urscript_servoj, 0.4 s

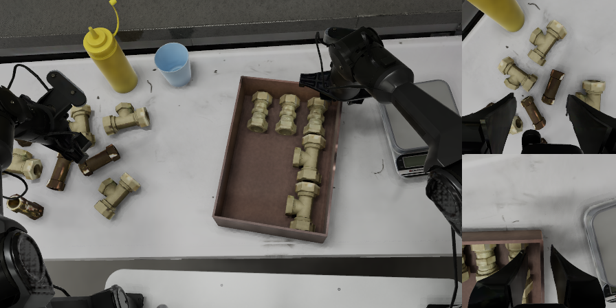R joints 26 117 -93 -8 60 40, 414 -119 79, 18 -2 -98, -15 -99 0, 29. L joints 24 89 -62 -12 54 71, 315 392 138, 29 -1 -96, -65 -74 -18, 64. Camera 4 1 845, 35 11 -93, 4 -99 -11
servoj([0.4488, 2.0491, -1.6261, -0.1455, 1.0403, 0.6956]) # right
rq_move(181) # right
servoj([0.4218, 1.5514, -1.0763, -0.2069, 0.9384, 1.2419]) # left
rq_move(91) # left

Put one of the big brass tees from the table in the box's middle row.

servoj([0.4410, 2.0477, -1.6085, -0.1443, 1.0288, 0.6892]) # right
rq_move(185) # right
servoj([0.2322, 1.9076, -1.4069, -0.0240, 1.0740, 1.5573]) # left
rq_move(93) # left
